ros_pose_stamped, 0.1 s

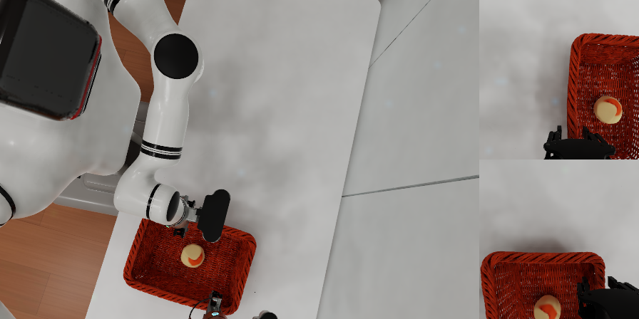R 303 -341 73, -14 -6 -99, -5 -100 7, 41. L 197 -151 75, -2 -8 -100, -6 -100 8, 42. Camera 320 -104 892, -4 16 -99, 97 23 0
right_pose: {position: {x: 0.3026, y: -0.3410, z: 0.0726}, orientation: {x: 0.997, y: -0.027, z: -0.068, w: 0.034}}
right_gripper: {position: 0.0415}
left_pose: {position: {x: 0.1973, y: -0.1514, z: 0.0748}, orientation: {x: 0.999, y: -0.030, z: -0.008, w: 0.038}}
left_gripper: {position: 0.0417}

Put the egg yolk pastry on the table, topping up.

right_pose: {position: {x: 0.3019, y: -0.3377, z: 0.0981}, orientation: {x: 0.996, y: -0.028, z: -0.073, w: 0.031}}
right_gripper: {position: 0.0616}
left_pose: {position: {x: 0.2045, y: -0.1455, z: 0.1038}, orientation: {x: 0.999, y: -0.025, z: -0.002, w: 0.037}}
left_gripper: {position: 0.0620}
